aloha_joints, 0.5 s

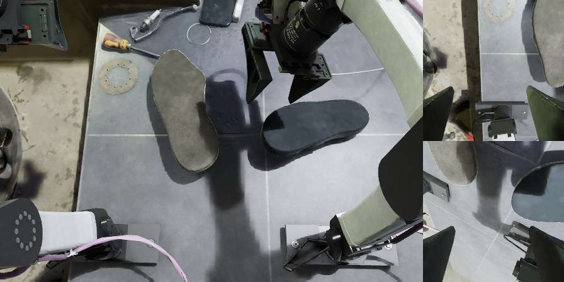R joints 15 100 90 -82 -26 1, 247 -85 182, -14 42 -90, 20 -88 -44, 87. L joints 11 86 109 -88 5 9, 274 271 309, 44 0 -90, 1 -100 0, 87. Camera 1 -3 714, 29 4 -96, 1 -100 -4
[0.188, 1.501, 1.909, -1.530, 0.080, 0.154, 1.00, 0.261, 1.745, 1.578, -1.432, -0.460, 0.021, 1.00]

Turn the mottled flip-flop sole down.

[0.188, 1.501, 1.909, -1.530, 0.080, 0.154, 1.00, 0.357, 1.956, 1.539, -1.370, -0.712, -0.042, 1.00]
